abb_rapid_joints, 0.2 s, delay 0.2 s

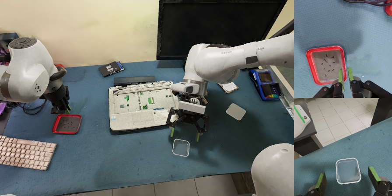R joints 116 -56 -112 -136 -26 107 -125, 274 -174 59, -72 25 -64, 32 95 0, 88. L joints 24 12 -26 -145 14 156 -95, 457 281 51, 0 0 -100, 99 -14 0, 14. Camera 6 -6 723, 58 -6 -81, -11 -99 0
T_ROB_R: MoveAbsJ [115.8,-56.3,-112.2,-135.8,-26.2,106.5,-124.9], vmax, fine, tool0;
T_ROB_R: g_MoveTo 87.6;
T_ROB_L: MoveAbsJ [24.5,12.3,-26.3,-145.2,14.1,155.6,-94.7], vmax, fine, tool0;
T_ROB_L: g_MoveTo 13.6;

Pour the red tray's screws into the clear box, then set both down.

T_ROB_R: MoveAbsJ [116.5,-56.7,-112.6,-135.4,-26.6,106.3,-125.2], vmax, fine, tool0;
T_ROB_L: g_MoveTo 12.9;
